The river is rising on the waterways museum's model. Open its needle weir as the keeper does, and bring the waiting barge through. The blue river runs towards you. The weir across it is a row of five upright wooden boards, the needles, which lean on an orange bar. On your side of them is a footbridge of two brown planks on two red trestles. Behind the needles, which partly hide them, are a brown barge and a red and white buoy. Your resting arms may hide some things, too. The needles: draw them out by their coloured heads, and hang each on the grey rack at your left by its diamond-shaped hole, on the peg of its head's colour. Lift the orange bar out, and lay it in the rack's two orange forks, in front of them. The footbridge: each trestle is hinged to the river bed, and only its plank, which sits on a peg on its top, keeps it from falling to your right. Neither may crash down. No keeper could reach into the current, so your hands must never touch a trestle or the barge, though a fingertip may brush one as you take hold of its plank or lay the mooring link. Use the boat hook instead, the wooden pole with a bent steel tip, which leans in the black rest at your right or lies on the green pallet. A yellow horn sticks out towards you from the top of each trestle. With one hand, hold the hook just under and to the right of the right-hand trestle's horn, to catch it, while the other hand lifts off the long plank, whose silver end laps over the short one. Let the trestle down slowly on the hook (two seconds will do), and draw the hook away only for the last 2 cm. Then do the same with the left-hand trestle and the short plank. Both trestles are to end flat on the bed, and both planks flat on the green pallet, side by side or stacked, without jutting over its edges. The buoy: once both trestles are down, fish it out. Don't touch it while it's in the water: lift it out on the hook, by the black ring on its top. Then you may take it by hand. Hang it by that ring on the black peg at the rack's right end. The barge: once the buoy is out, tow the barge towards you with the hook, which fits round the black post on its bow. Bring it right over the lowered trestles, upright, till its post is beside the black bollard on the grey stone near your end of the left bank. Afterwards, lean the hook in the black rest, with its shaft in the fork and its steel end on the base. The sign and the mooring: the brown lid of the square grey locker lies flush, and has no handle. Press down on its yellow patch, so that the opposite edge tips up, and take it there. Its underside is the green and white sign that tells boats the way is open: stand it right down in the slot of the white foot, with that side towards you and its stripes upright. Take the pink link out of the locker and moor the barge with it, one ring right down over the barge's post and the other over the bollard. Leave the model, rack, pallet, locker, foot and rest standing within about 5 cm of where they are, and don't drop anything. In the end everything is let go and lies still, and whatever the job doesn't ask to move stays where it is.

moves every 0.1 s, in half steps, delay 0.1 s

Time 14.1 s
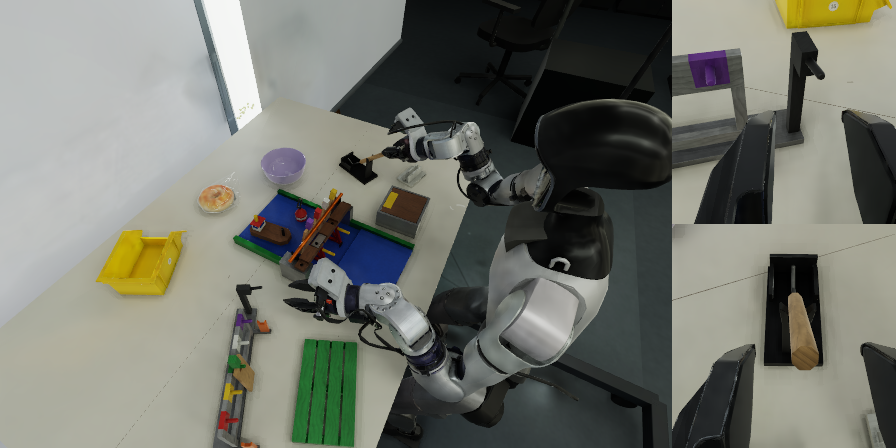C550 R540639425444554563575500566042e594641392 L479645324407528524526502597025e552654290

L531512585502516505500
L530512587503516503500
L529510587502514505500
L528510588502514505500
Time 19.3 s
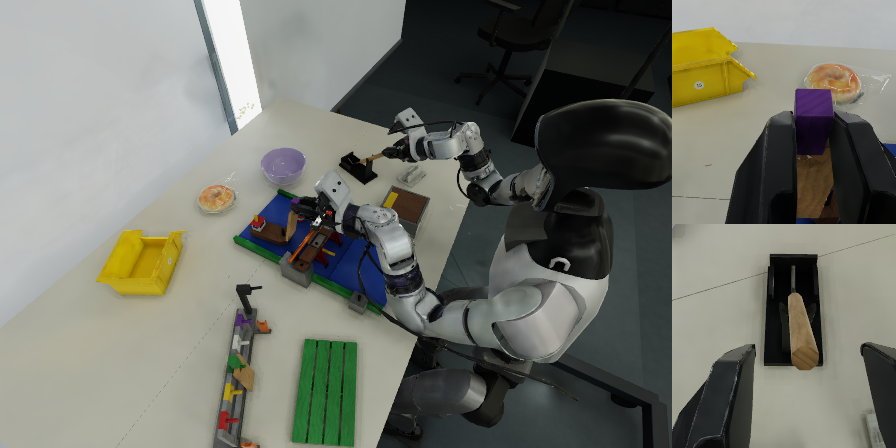C550 R540639425444554563575500566042e594641392 L478627360411519540542503591012e541643314

L473504446499490496490
L482512445499488496490
L486520438499484496490
L481522421498478495490
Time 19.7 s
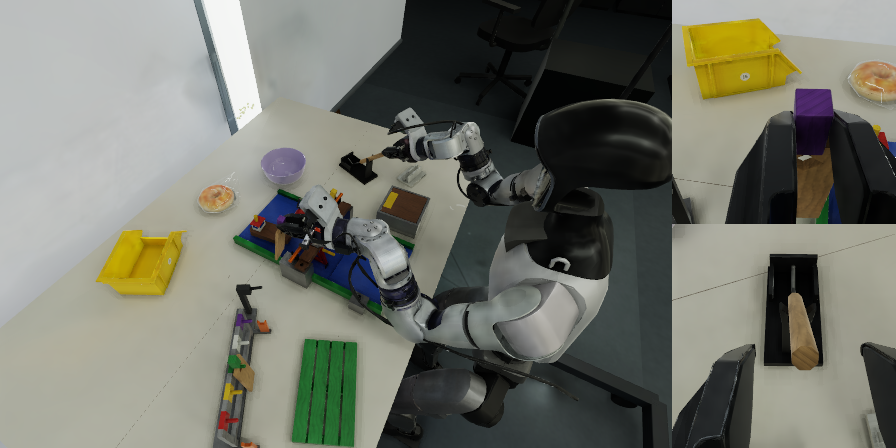C550 R540639425444554563575500566042e594641392 L473628349408522532534502594012e540644310

L489526418499472496490
L499530419499470497490
L505534421499470497490
L507530422498468499490
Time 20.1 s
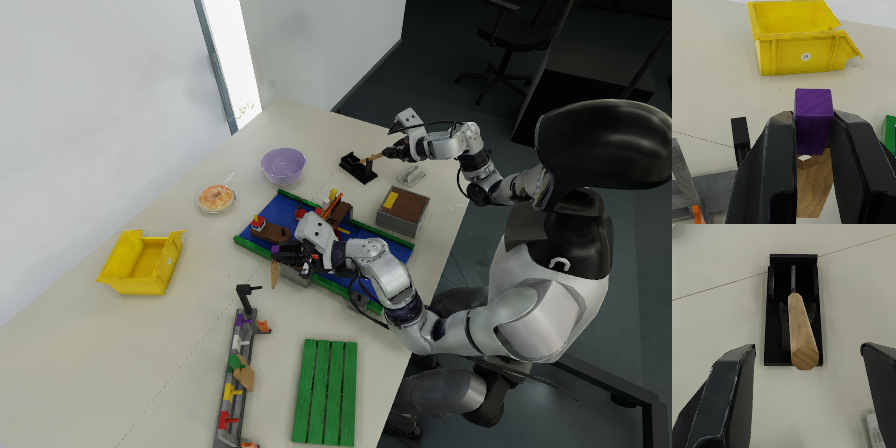C550 R540639425444554563575500566042e594641392 L472634332404525515516502599012e543648305

L507532422498468499490
L509534420498468499490
L506520447500478500490
L498520453501482498490
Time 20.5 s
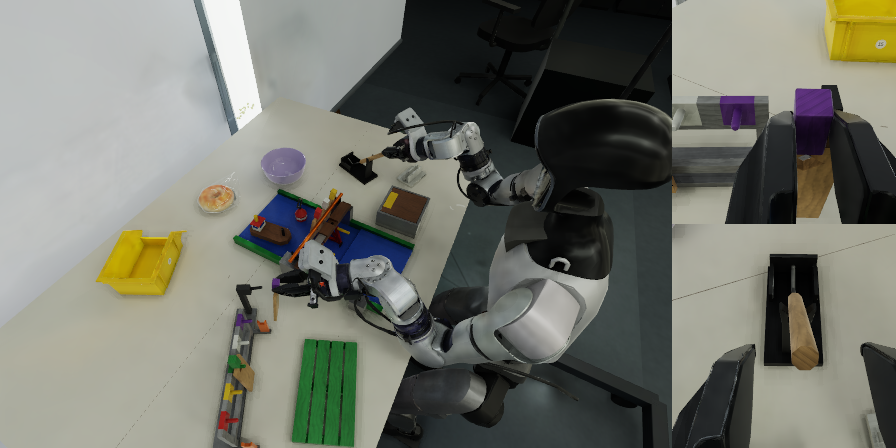C550 R540639425444554563575500566042e594641392 L474640319403526498498503600012e547652302

L491524454499484496490
L489530447498482493490
L493522466498488495490
L485516484499498491490
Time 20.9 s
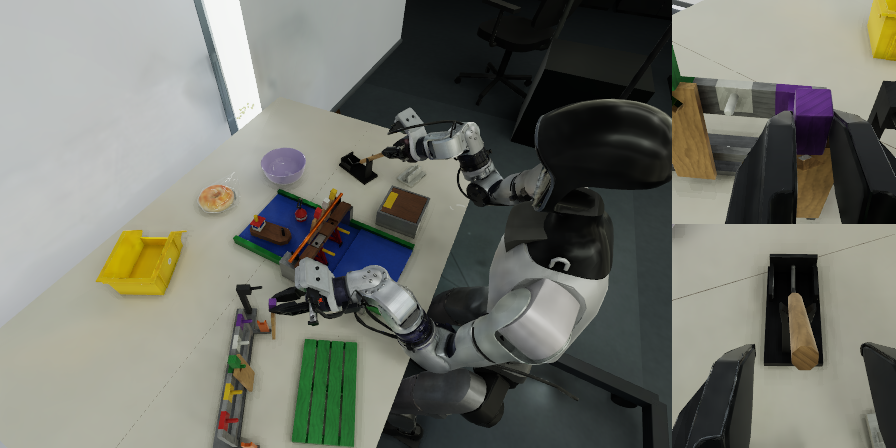C550 R540639425444554563575500566042e594641392 L472643312405528489489502599012e548652300

L477514494498506489490
L473514497498510487490
L478514501500510487490
L482512502500508489490
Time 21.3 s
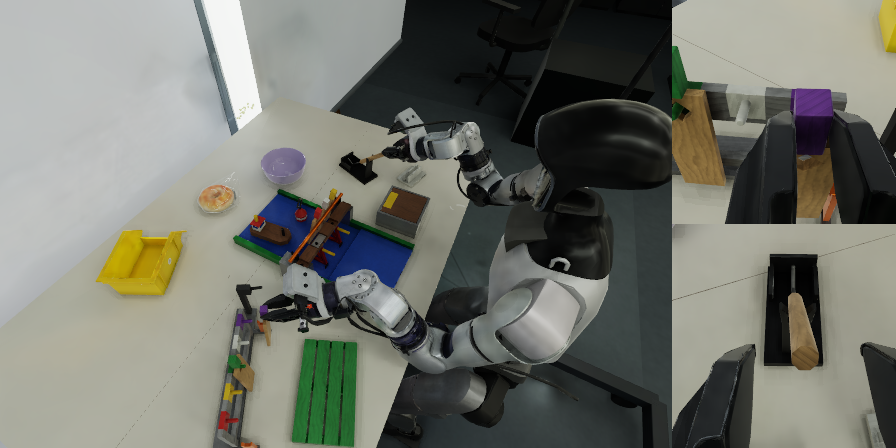C550 R540639425444554563575500566042e594641392 L468644310406533491492503600012e545651300

L484510503499508491490
L484510503499508491490
L484510503499508491490
L488508504501506492490
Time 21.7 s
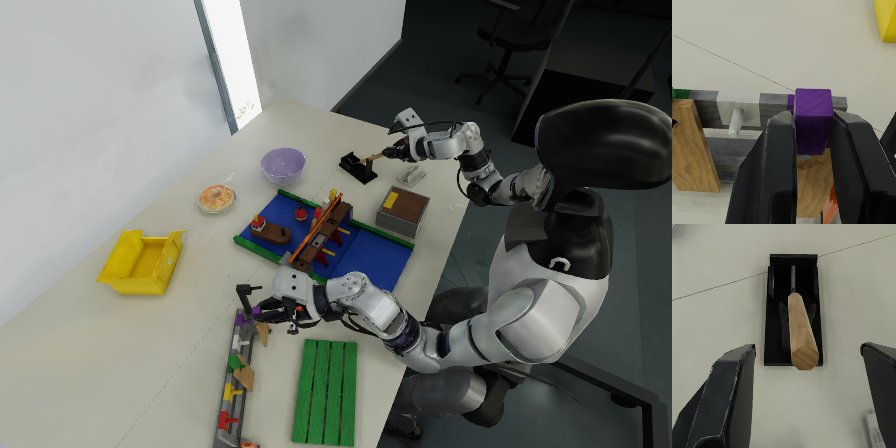C550 R540639425444554563575500566042e594641392 L466645310407537495495503600012e543649299

L493506502499504496490
L497504501
hold
L501504503
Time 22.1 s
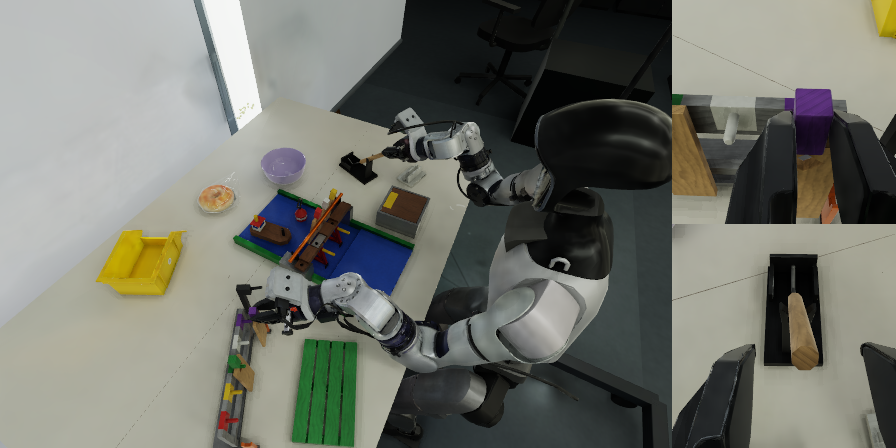C550 R540639425444554563575500566042e594641392 L465646311408539496497503600012e541648299

L501504503
hold
L497506503
L492506504496502499490
L492506504
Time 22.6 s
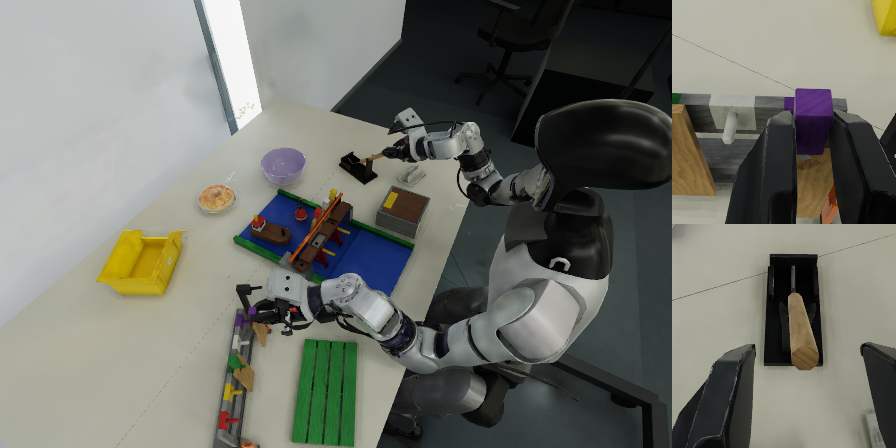C550 R540639425444554563575500566042e594641392 L464646311408539497498503600012e541648299

L496502501
L493498502
L487498500
L487498500
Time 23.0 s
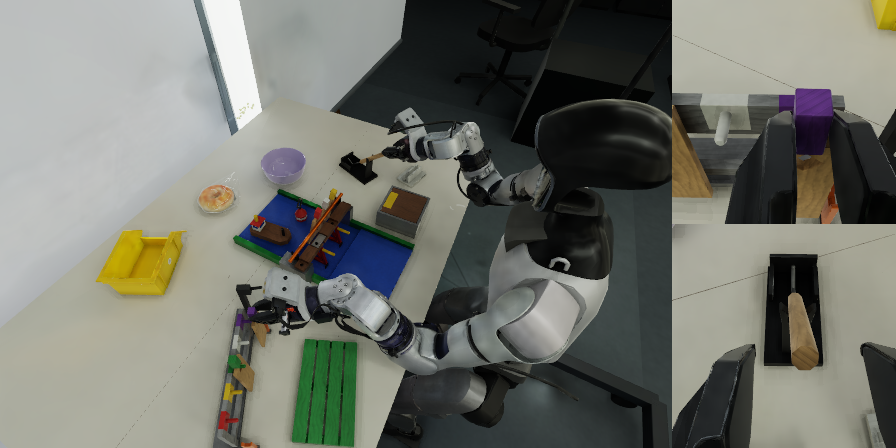C550 R540639425444554563575500566042e594641392 L463648311409540497499504600012e541648298

L485496499
L485496501
L485494499
L492496499
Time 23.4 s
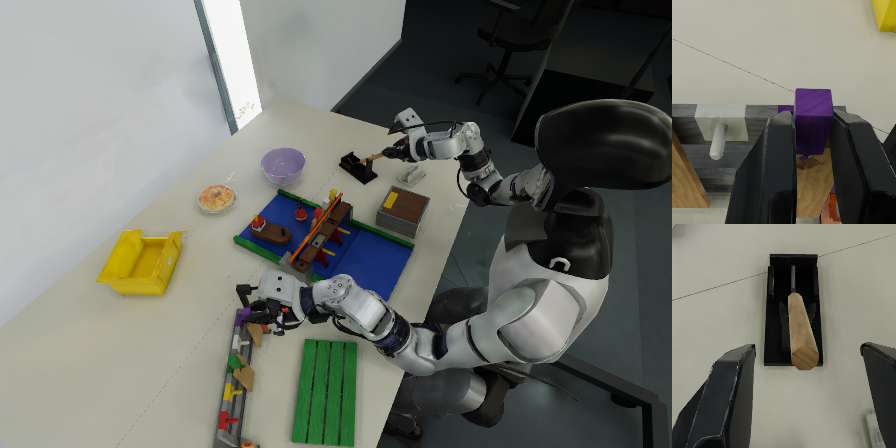C550 R540639425444554563575500566042e594641392 L461648311409540497499504600012e540647298

L496494501
L497494501
L498494499
L498494499
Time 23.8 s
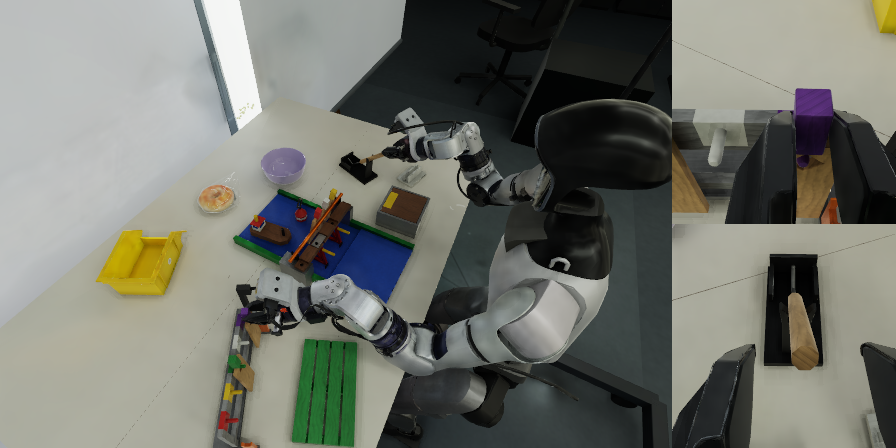C550 R540639425444554563575500566042e594641392 L461648311408540497499504600012e540647297

L500494500
L500496500
hold
hold
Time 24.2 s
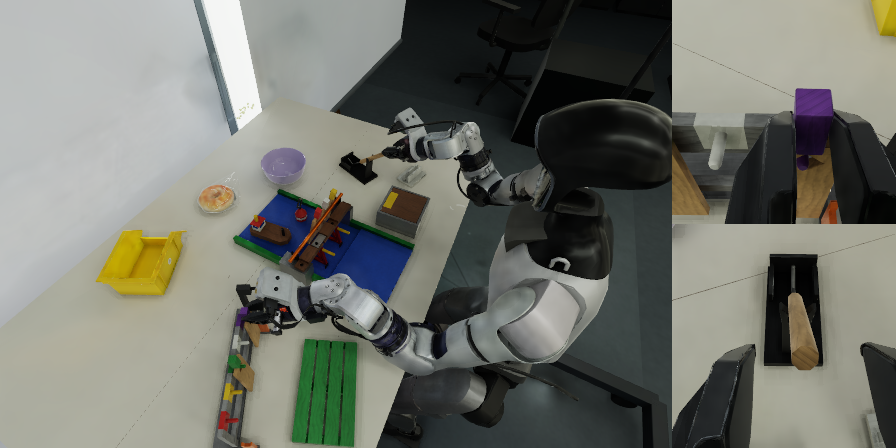C550 R540639425444554563575500566042e594641392 L461647311408539497499504600012e539647297

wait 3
L492502499
L484504497
L486506497500498500515
L492504497500498500515
L498502499500498500512
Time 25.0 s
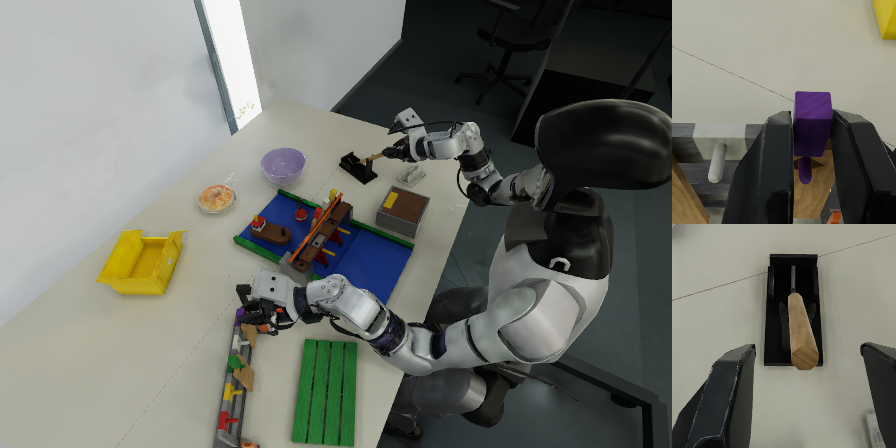C550 R540639425444554563575500566042e594641392 L459647311408539497498504600024e539646297

hold
hold
hold
hold
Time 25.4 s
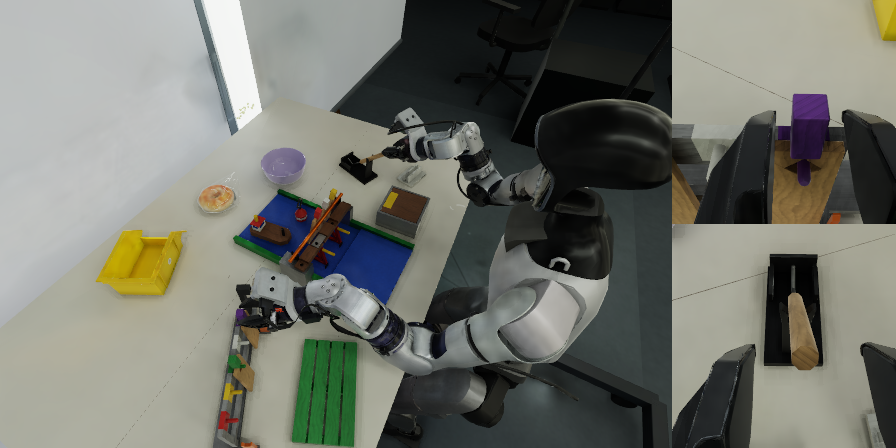C550 R540639425444554563575500566042e594641392 L459648311408539497498504600026e539647298

L527496501
L556490503
L569490527501510503500
L562494546502516505500
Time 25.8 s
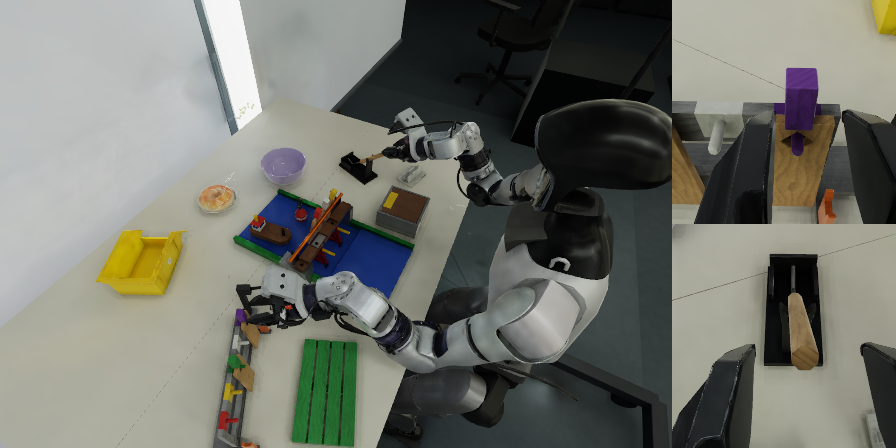C550 R540639425444554563575500566042e594641392 L464647312408539497498504600026e541648299

L551496554502520507500
L548498568502522507500
L544500573501524509500
L545502582503526510500
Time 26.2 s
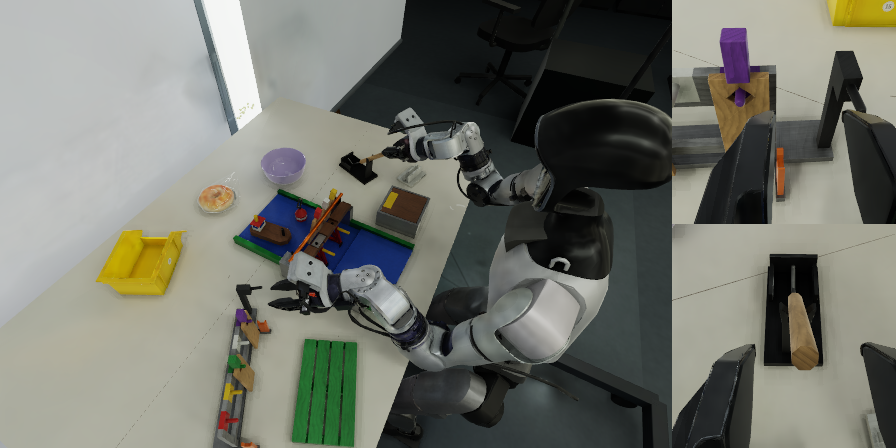C550 R540639425444554563575500566042e594641392 L473646322407535507508503600026e546651301

L529502555502518507500
L531502556502518507500
L534504561502520507500
L543508577504524508500
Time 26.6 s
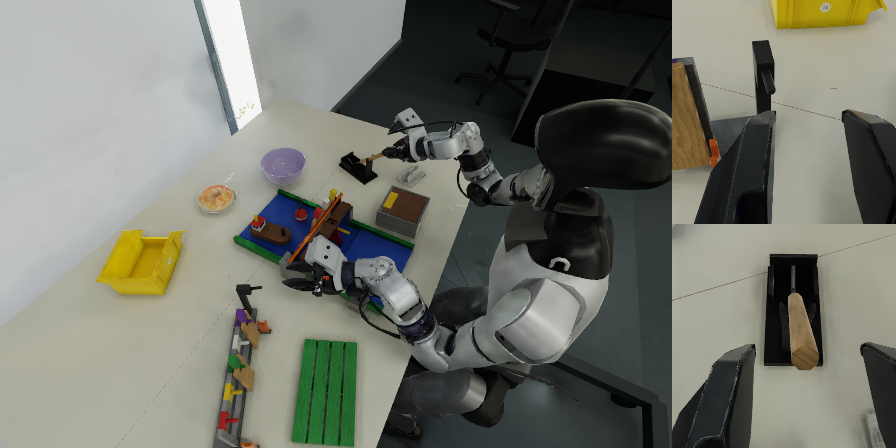C550 R540639425444554563575500566042e594641392 L478645333406530518520502598026e550653301

L529504555502516505500
L529508555502514505500
L532512560501514504500
L537514575502516505500
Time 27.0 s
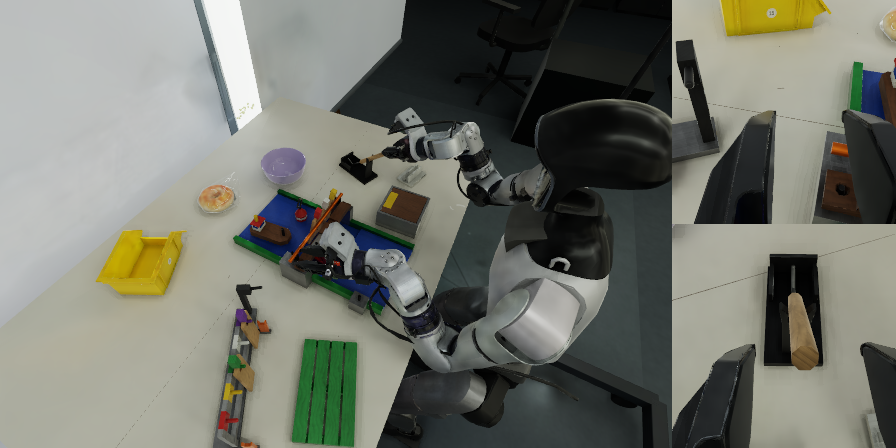C550 R540639425444554563575500566042e594641392 L483645344407526528529502596026e552654302

L527512554501512503500
L527514554501510503500
L529512561501512504500
L534514572501514504500
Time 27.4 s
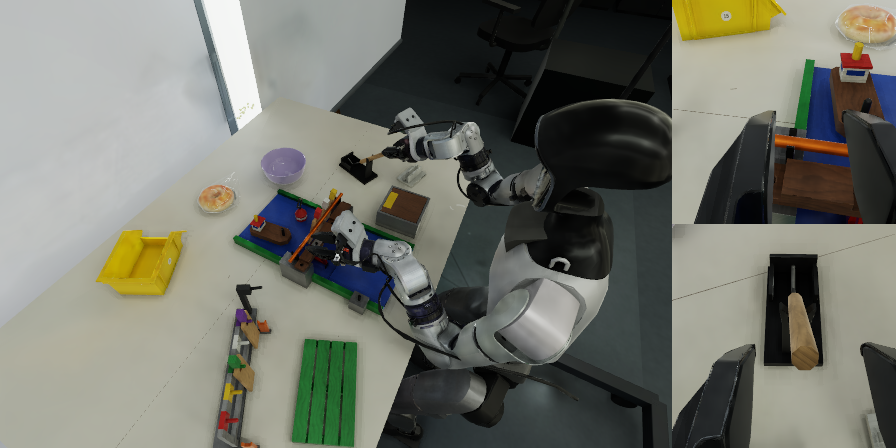C550 R540639425444554563575500566042e594641392 L488646355409523535536502593026e553654304

L525510554501510504500
L522508546501510503500
Re500500500 L513506528502506501500e500498506
L513504528502506501500
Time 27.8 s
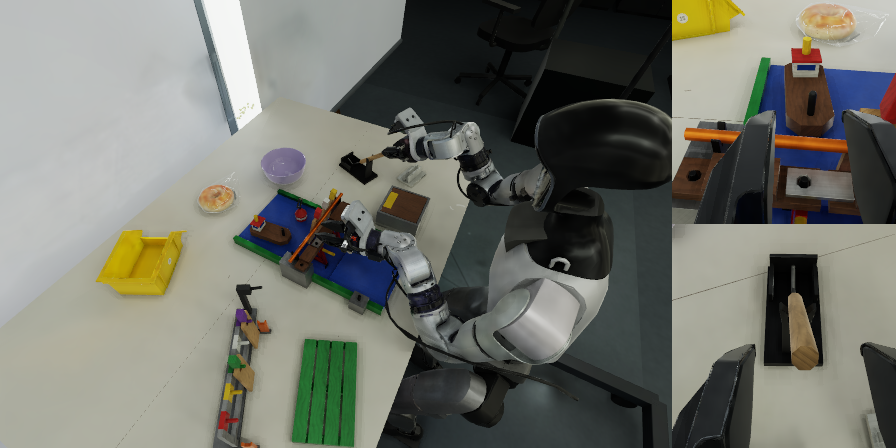C550 R540639425444554563575500566042e594641392 L492648365411520541543503590026e554654306

Re500500500 L510504519e497498503
L512506521500504500500
L515506524500506500500
L513506524
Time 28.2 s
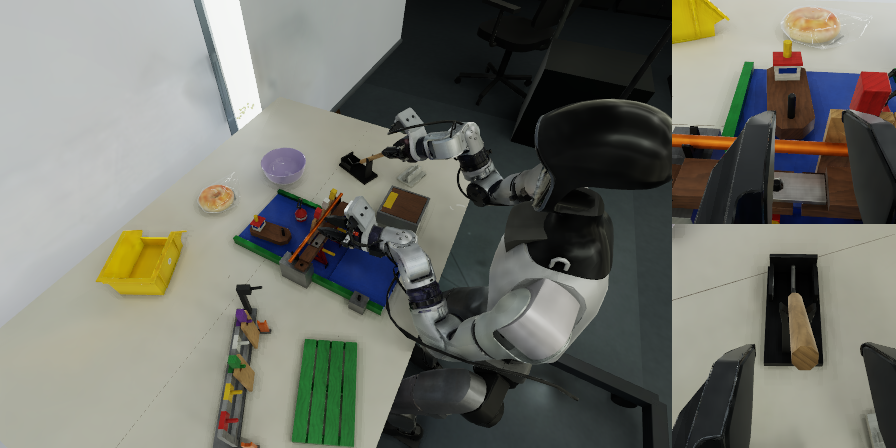C550 R540639425444554563575500566042e594641392 L493648368412519543544504590026e553653307

Re500500500 L511504517e497498503
L508504513503502499500
L508504513503504499500
L509506516
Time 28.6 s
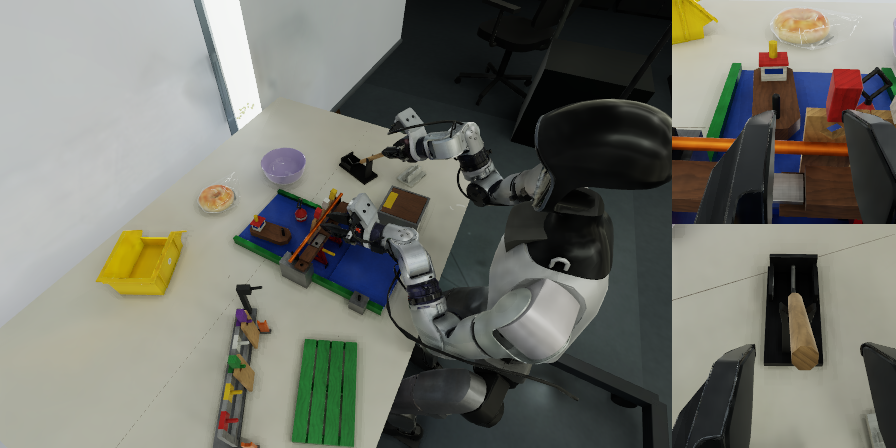C550 R540639425444554563575500566042e594641392 L494648371412518544546505589026e553653308

Re500500500 L508504513e499498504
L508504513503504499500
L508504513
L507504511
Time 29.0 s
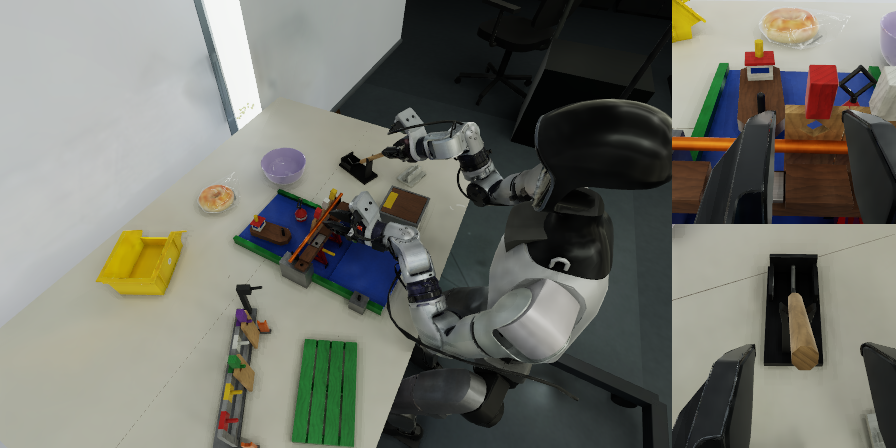C550 R540639425444554563575500566042e594641392 L495649373413518546548504588026e552652309

L504502506
L503500503
hold
hold
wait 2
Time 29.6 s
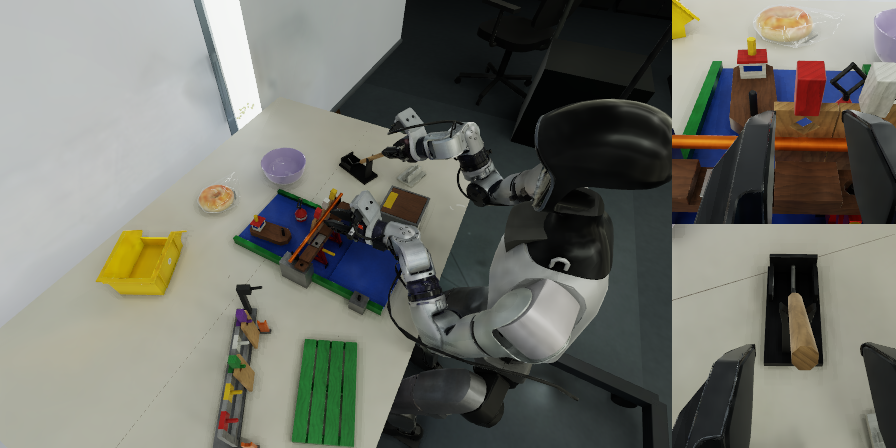C550 R540639425444554563575500566042e594641392 L496649374414518547548504587026e552652309

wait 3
L485504507
L471508517
L465508521
L467510516
